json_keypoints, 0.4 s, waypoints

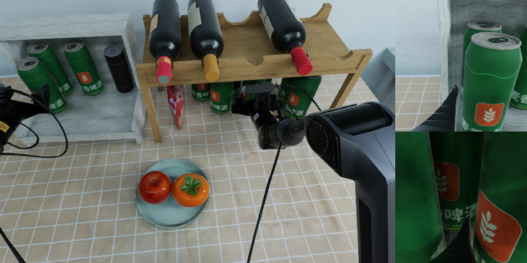R 565 -240 46, 96 -1 -29, -1 -100 2, 68. L 523 356 177, 99 -9 -13, -8 -100 2, 89. Camera 13 -37 595, 62 -4 -79, -10 -99 -3
{"right": {"points": [449.9, -238.8, 80.4, 565.2, -196.1, 45.4, 564.4, -284.5, 46.7]}, "left": {"points": [404.7, 366.4, 192.2, 518.7, 301.9, 177.8, 527.8, 410.2, 175.3]}}

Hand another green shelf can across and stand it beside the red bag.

{"right": {"points": [450.6, -238.9, 75.4, 567.5, -191.0, 42.8, 564.8, -293.3, 43.5]}, "left": {"points": [405.6, 368.0, 192.5, 520.3, 304.9, 178.5, 528.4, 412.8, 176.8]}}
